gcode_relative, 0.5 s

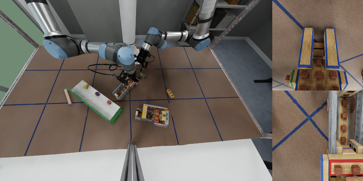R 491 27 225, -17 14 -98, -63 -78 0, 32. L 375 58 214, 55 -42 -72, 60 80 -2, 87. Camera 857 1 809, -41 7 -91, 6 100 5

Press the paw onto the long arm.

T1 G91 G1 X6.5 Y-5.1 Z26.5 A0.0 B-0.1 C0.1 S46.2
T2 G91 G1 X-0.1 Y19.1 Z1.3 A0.3 B2.6 C4.2 S83.8
